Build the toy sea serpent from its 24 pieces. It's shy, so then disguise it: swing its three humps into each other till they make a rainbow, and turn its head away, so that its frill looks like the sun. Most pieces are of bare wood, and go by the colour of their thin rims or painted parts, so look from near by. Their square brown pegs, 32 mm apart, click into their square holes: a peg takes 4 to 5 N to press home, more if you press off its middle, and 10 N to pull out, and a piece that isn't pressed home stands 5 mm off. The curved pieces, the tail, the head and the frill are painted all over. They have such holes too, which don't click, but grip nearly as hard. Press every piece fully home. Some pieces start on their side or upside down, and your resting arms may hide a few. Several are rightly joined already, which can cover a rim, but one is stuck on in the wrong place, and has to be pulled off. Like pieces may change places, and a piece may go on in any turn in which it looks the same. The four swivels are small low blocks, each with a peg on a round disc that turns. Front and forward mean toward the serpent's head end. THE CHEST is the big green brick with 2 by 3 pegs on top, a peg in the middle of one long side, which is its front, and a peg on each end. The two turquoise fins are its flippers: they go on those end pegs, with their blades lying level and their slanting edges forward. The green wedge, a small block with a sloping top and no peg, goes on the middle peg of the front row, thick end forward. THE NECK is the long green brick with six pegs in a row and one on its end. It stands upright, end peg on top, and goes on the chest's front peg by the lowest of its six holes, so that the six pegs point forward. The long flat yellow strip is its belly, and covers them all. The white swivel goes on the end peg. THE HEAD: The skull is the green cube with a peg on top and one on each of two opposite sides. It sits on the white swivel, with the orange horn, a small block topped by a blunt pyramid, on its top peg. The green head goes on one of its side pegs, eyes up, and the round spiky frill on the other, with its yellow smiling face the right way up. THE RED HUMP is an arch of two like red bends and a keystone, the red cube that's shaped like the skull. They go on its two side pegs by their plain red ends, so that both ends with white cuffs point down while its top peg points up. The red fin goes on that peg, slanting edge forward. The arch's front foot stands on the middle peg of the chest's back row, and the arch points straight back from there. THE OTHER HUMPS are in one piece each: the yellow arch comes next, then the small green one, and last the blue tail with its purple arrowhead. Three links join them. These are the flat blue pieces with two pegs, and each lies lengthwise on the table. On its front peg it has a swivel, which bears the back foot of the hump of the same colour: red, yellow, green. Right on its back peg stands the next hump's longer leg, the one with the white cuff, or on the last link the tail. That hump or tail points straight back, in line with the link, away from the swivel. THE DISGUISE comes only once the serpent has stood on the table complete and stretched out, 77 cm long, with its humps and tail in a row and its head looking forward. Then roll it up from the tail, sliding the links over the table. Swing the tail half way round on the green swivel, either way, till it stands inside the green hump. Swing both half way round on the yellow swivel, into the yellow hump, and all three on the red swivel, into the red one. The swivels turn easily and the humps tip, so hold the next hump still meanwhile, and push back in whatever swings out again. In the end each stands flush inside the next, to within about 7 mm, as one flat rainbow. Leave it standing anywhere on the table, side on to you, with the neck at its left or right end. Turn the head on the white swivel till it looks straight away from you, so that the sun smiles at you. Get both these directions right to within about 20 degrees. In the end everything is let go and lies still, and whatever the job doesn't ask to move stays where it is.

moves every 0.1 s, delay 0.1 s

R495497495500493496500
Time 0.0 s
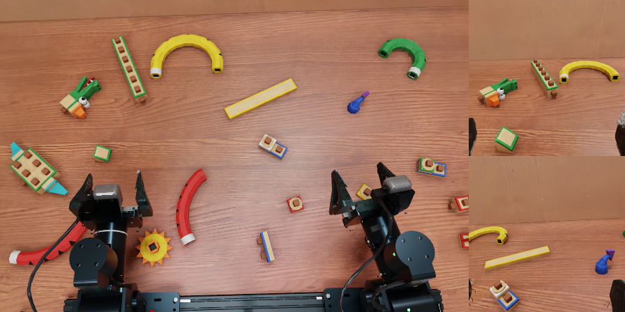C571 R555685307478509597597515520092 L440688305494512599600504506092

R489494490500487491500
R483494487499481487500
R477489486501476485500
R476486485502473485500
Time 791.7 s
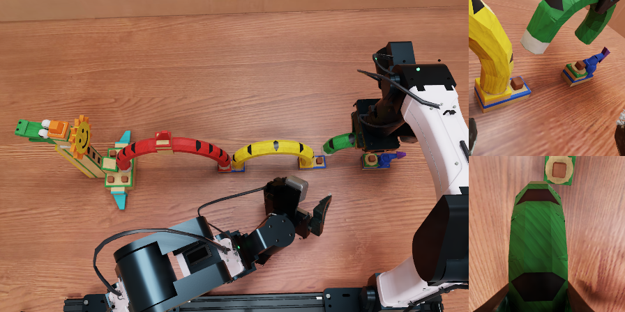C571 R561700326488599503509505400028 L539713304564529571576463447091

R513522491494505495490 L494505501500498503500
R513522491494505495490 L494505501501498503500
R513518491495505495490 L494505501501498503500
R513515490495505496490 L494505501500499503500
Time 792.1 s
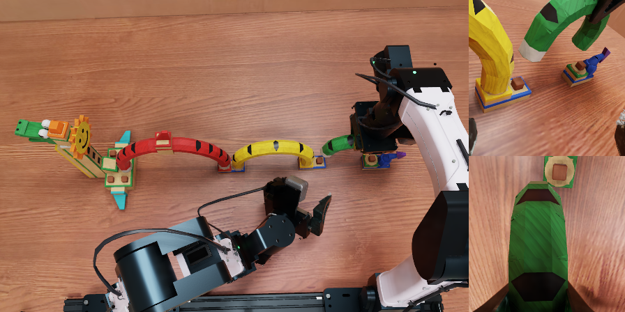C571 R561703326488599503508504400028 L539713304564529571576463447091

R513513491495505496490 L494505501500499503500
R513512491495505496490 L494505501500499503500
R512512491495504496490 L494504502500499503500
R511512491495504496490 L495504502501499503500
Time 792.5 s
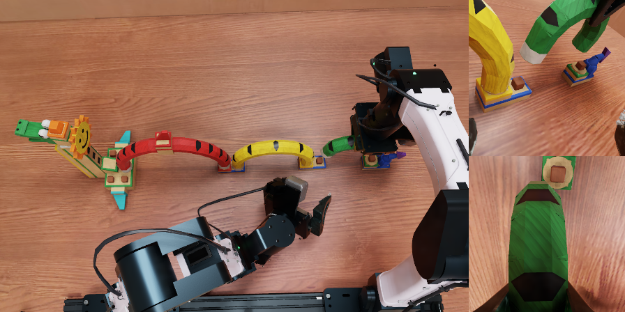C571 R562704326488599503508504400028 L539713304564529571576463447091

R511512491495504496490 L495504501
R511512491495504496490 L495505501
R511512491495504496490 L494505502
R511512491495504496490 L494505501
R510510493496504496490 L494505501500499503500
R507506496497503497490 L494505502500499503500
R504503498499502498490 L495505502500499503500
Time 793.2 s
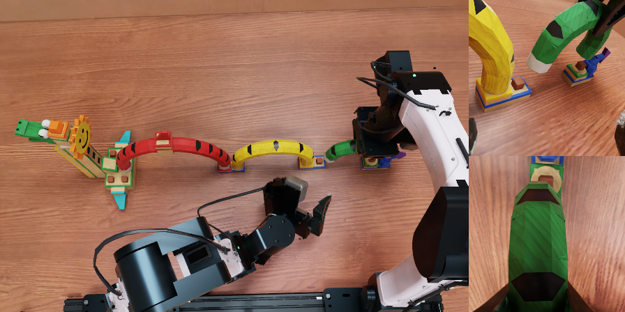C571 R564706324491600500505500400028 L538713304564529571576463447091

R503502499 L495505501500499503500
R502502499 L495505501500499503500
R502501499 L495505502500499503500
R502501499 L495504502500499503500
R502501499 L495504501500499503500
R502501499 L495504501500499503500
R502501499 L495505502500499503500
R502501499 L495504502500499503500
L495504502500499503500
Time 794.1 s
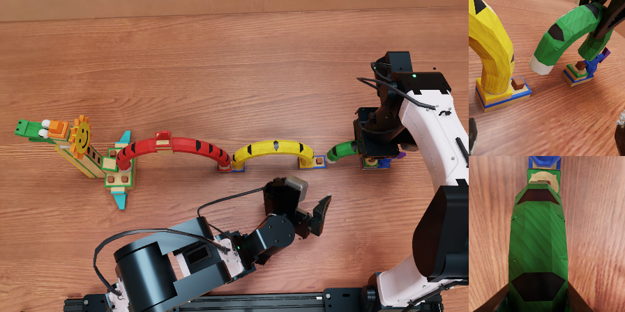C571 R564706324492600500505500400028 L538713304564529571576463447091

L495504501500499503500
L495504501500499503500
L495504501500499503500
R500503500499500499490 L495505502500499503500
R500506500498499499490 L495504502500499503500
R501508500497500499490 L496503501
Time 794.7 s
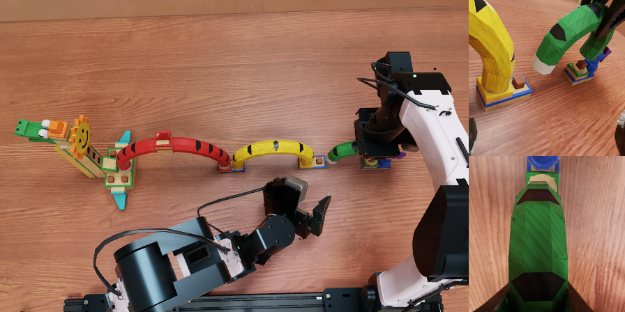C571 R565707324492600499504499400028 L538713304564530571576463447091

R502509500 L496503501
R501506501 L496503501
R501503500 L496503501
L496503501
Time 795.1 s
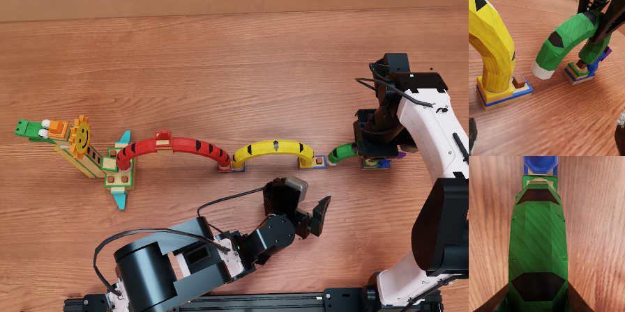C571 R565709324493600497504497400028 L538714304564530571576463447091

L496503501
L496503501
L496502501
L497501501
L498500501
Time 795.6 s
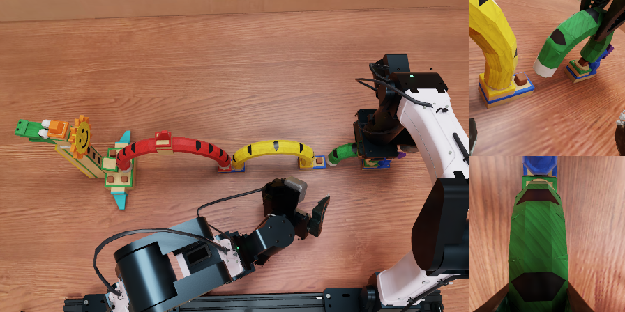C571 R565709324493600497504497400028 L538714304563531571577464447091

hold
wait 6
R499501501
R497502501
R498503501
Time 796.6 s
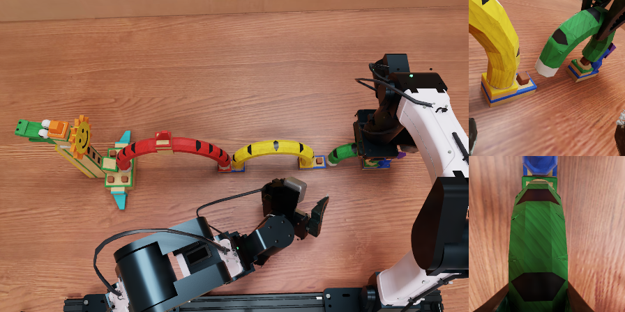C571 R565709324493600497504497400028 L537715304563531571577464447091

R498503500499499500490
R498503499
R498504499498499500490
R498503499
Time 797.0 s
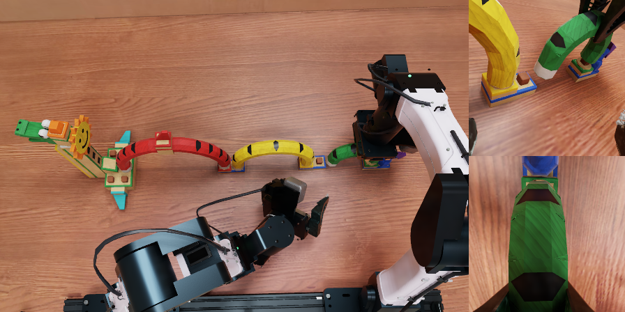C571 R565711324493600496504496400028 L537715304563531571577465447091

R498504499
R498503499
R498503499
R498503499
R498503499
R498503499
R499503499
R499503499
hold
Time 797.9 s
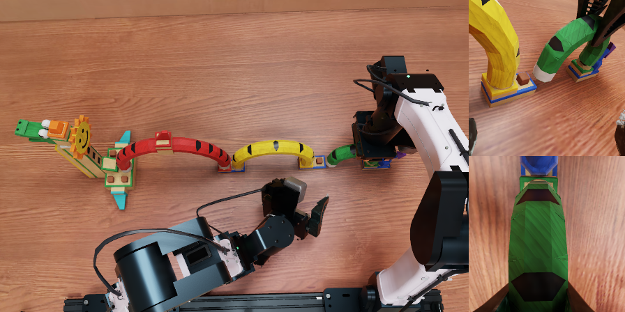C571 R565712324493600495504495400028 L537714304563531571577465447091

R499498499
R499498499
R499498499
R499498499
R499498499
R499498500
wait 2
R499501499499500500490
R500503498
R499505498498500500490
R499507496497500500490
R499507495497500500490
R499506496497500501490
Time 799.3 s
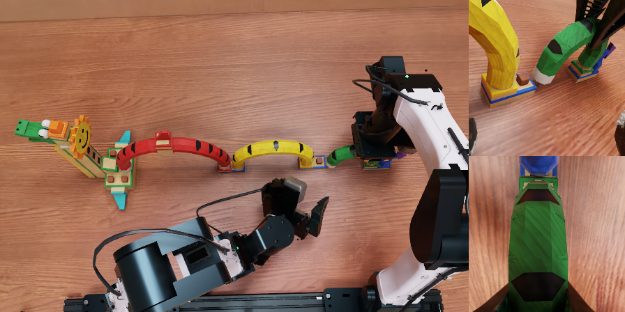C571 R565712324493600495504495400028 L537714304563531571577464447091

R499506495497500501490
R499506496
R495492500503500503490
R492477503508500504490
R492478502508500504490
R492479503508500504490
R494483503506500503490
R495486502504501503490
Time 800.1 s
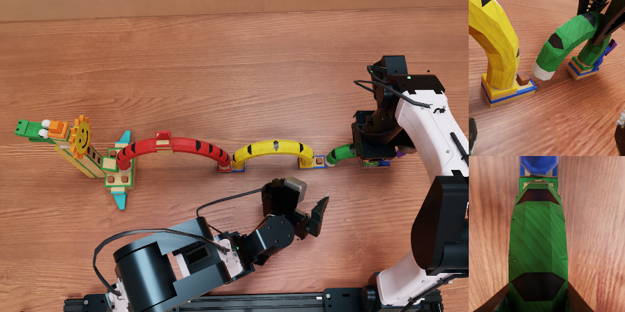C571 R565710324492600497504497400028 L537714304563531571577465447091

R494494501502500503490
R493499502500500503490
R493503501499500504490
R490503502499500503490
R488500502500501503490
R487497502501501503490
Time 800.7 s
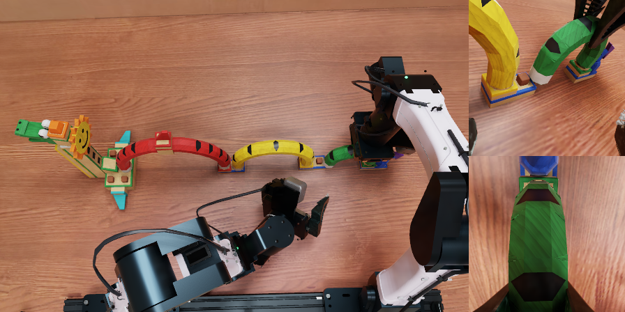C571 R564712323491599495505496400028 L537714304563531571577465447091

R487496503502501503490
R487496503502502503490
R486496503502502503490
R488496503502502503490
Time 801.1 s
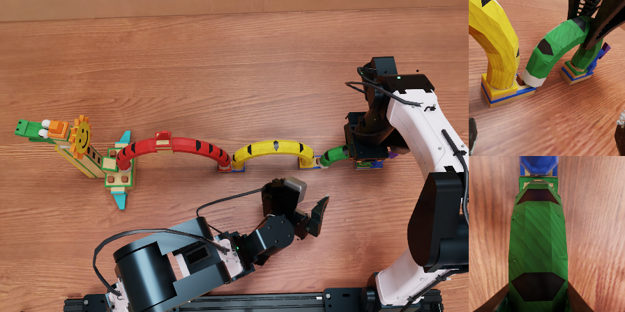C571 R561712323491599495506495400028 L537714304563531571577465447091

R489496503502502503490
R490496503501502503490
R490496503501502503490
R490497503502501503490
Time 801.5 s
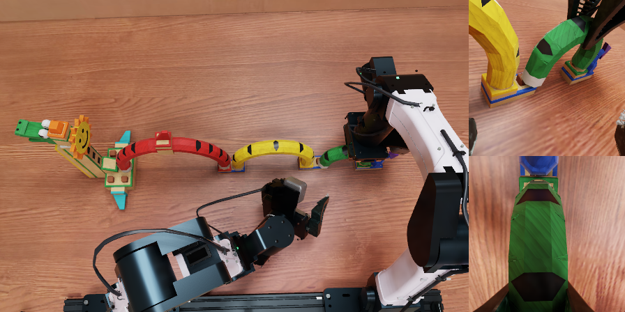C571 R561712323492600495505495400028 L537714304563531571577465447091

R490497503502501503490
R490496503502501503490
R490496503502501503490
R490497503502501503490
R490497503502501503490
R490497503502501503490
R490497503502501503490
R490496503502501503490
R490497503502501503490
R490497503502501503490
R490496503502501503490
R491488505506501502490
R491480507510500501490
R491480507509500501490
R494481505508501502490
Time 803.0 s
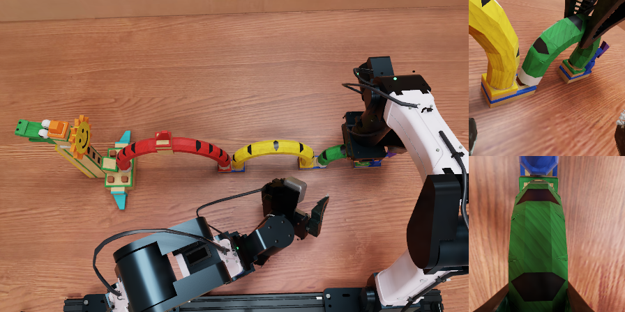C571 R559711324492600498507498400028 L537714304563531571577465447091

R497483505506502502490
R497485504506502502490
R497490504504502502490
R496494504503501502490
R496497503502501502490
R496500503501501502490
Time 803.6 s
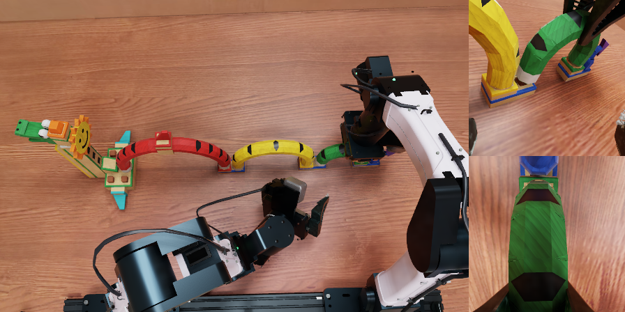C571 R559711324492600498506499400028 L537714304563531571577465447091

R496501502500501502490
R496501502
R496500503
R496499503
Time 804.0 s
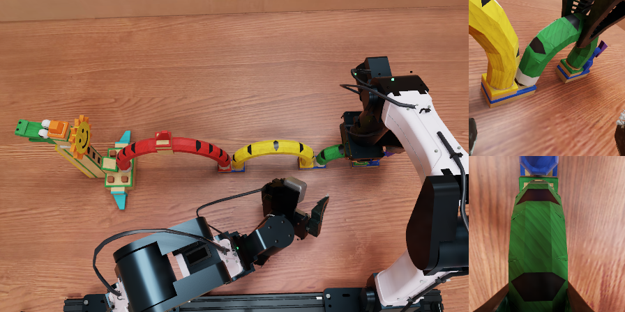C571 R559712324492600497506498400028 L537714304563531571577465447091

R495500503500501502490
R496500503500501500490
R498501503500501497490
R497501504501501496490
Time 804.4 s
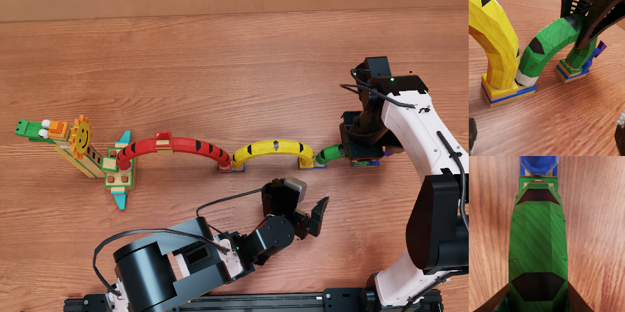C571 R559712324492600498506498400028 L537714304563531571577465447091

R497502504501501495490
R498501503500501496490
R499500502
R499500503
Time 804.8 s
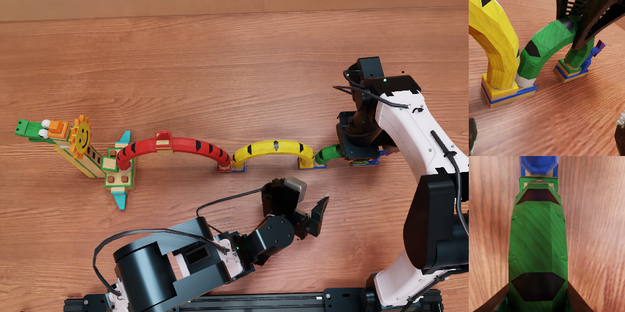C571 R558713325496600498507498400028 L537714304563531571577465447091

R499500503
R499500503
R499500503
R499500503
R499500503
R500499503
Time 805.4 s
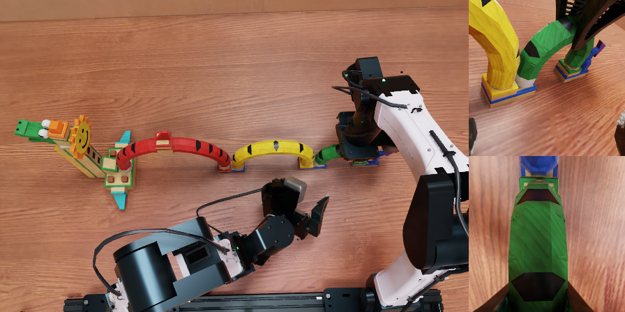C571 R558713325497600498506498400028 L537714304563531571577465447091

R500499503
R500499503
R500499503
R500499503
R500501502498500500490
R500503501496500499490
R500506500496500499490
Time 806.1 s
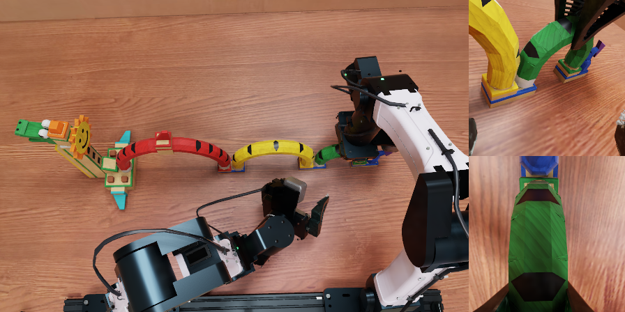C571 R558713325498600496506497400028 L537714304563531571577465447091

R501509498496500499490
R502511496496500499490
R503514494495500499490
R503517491493500499490
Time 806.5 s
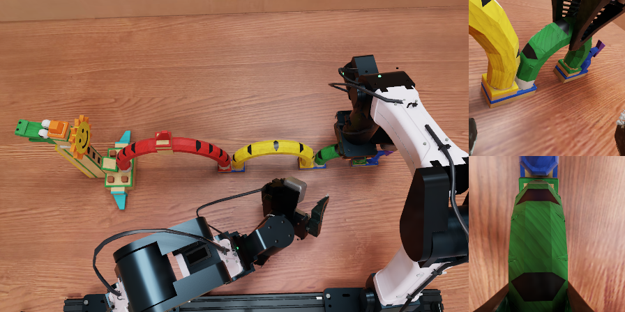C571 R558714325499600495506495400028 L537714304563531571577465447091

R504520489492500499490
R505523487491500498490
R505526485490500498490
R506525486489500499490
R506525487488500499490
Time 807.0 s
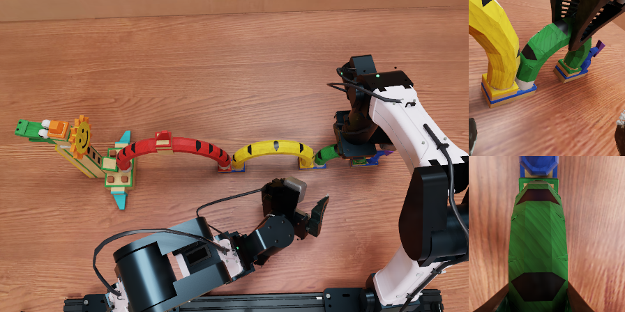C571 R558714325500600494506494400028 L537714304563531571577465447091

R506525485489500500490
R506525484491499501490
R505525482492499500490
R505525481493499499490
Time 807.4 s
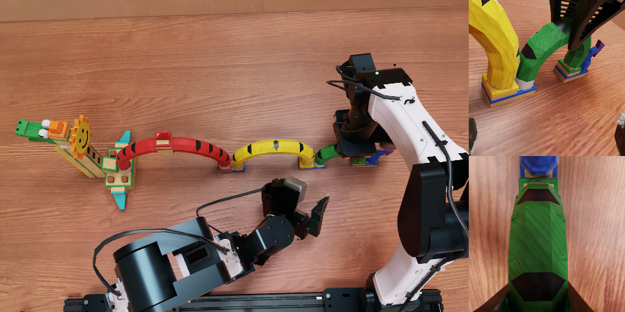C571 R558714325500600493506493400028 L537714304563531571577465447091

R504525482492499498490
R503525483491499497490
R504525484490500497490
R504524486489500497490
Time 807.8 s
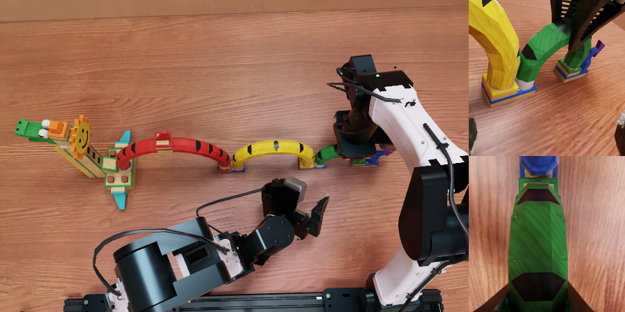C571 R558714325500600494506494400028 L537714304563531571577465447091

R505525485489500498490
R506525484490500499490
R504513491496500501490
R501501497500500502490
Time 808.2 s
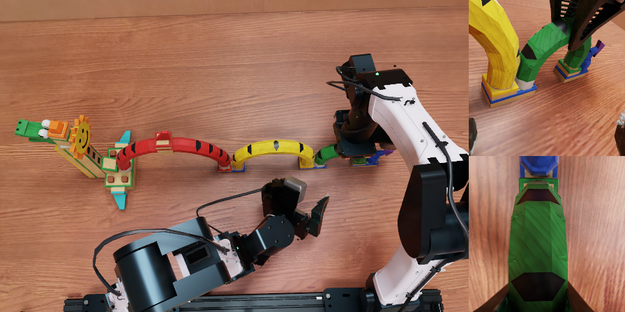C571 R558714325500600493506493400028 L537714304563531571577465447091

R500502497
R500502497
R501502497
R501503497
R501502497
R500502497
R500502497
R501503497
R501503497
R501503497
R500503497
R500502497
R501502497
R500501498500500501490
R500500500500500500490
R500500500500500500532
R500500500500500500532
R500500500500500500526
R500497501
R500496501
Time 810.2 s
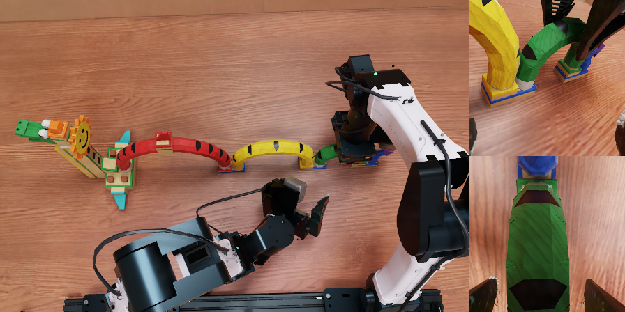C571 R558715325500600492506492401058 L537714304563531571577465447091

R500496501
R500496502
R500483505504500501500
R499471509506500501500
R499459514508500501500
R498450519511500502500
R502440512514503506500
